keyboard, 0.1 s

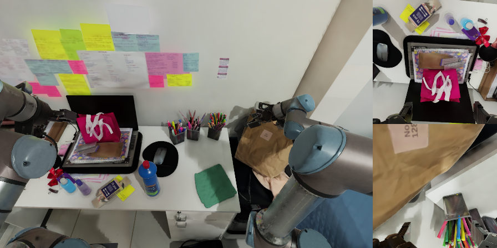R 349 771 712, -52 77 37, -62 -4 -78, 87. L -426 514 458, -3 87 50, -100 1 -8, 88. Camera 947, 2 75 66, 100 -2 0

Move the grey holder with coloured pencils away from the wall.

R> a18 f20 s1 i1 q3 j1
